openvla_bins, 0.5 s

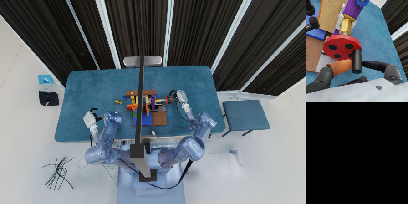R 134 -44 1274, -88 3 48, -5 -100 -3, 17, tips 4 103 106, -8 120 133, -13 79 74, -29 85 66, -47 88 59. L -390 81 1183, 50 -39 77, -71 -69 11, 53, tips 0 94 123, 14 142 136, 23 76 91, 36 82 75, 55 87 71. Camera 1265, -1 -48 -88

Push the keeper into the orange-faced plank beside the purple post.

132 128 120 128 130 129 95 127 126 132 128 134 130 128 128 128 128 128 128 128 128 128 166 115 159 110 135 135 103 128 128 128 128 125 128 128 128 128 128 128 128 128 128 128
